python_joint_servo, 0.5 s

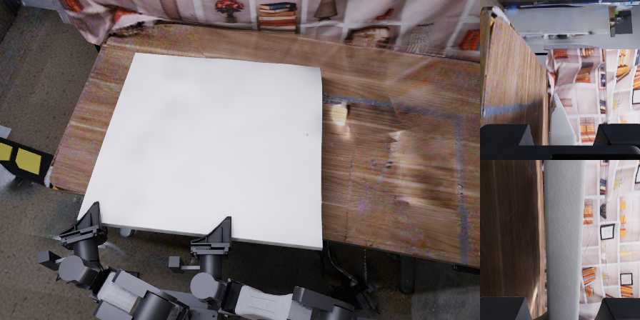R joints 80 122 67 48 72 -83, 247 146 148, 99 14 -4, 4 0 100, 19. L joints 72 86 19 61 48 -85, 241 496 146, 91 41 -7, 7 2 100, 19. Camera -4 84 1139, 40 5 -92, 13 -99 0
right.servo_j([1.398, 2.124, 1.164, 0.841, 1.257, -1.452])
right.gripper.move(0.019)
left.servo_j([1.263, 1.504, 0.338, 1.064, 0.838, -1.484])
left.gripper.move(0.019)

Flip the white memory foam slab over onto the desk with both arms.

right.servo_j([1.360, 2.107, 1.292, 0.797, 1.225, -1.353])
right.gripper.move(0.000)
left.servo_j([1.158, 1.278, 0.653, 0.684, 0.758, -1.410])
left.gripper.move(0.000)
